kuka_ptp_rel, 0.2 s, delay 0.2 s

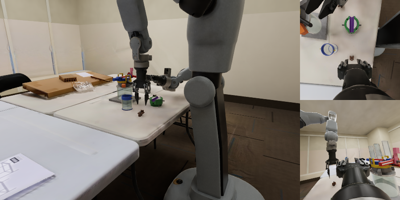R joints -52 48 -31 89 50 39 -34, 374 37 179, 33 91 27, 95 -31 -9, 31. L joints -54 -72 135 -126 -92 24 -3, 272 179 69, -1 0 -100, -100 -9 1, 45. Camera -246 975 371, 49 -82 -29, -86 -51 0

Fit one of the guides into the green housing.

L: PTP_REL {A1 1.18, A2 0.01, A3 0.14, A4 0.51, A5 0.31, A6 -0.47, A7 -0.74}
L: GRIP(45.7)
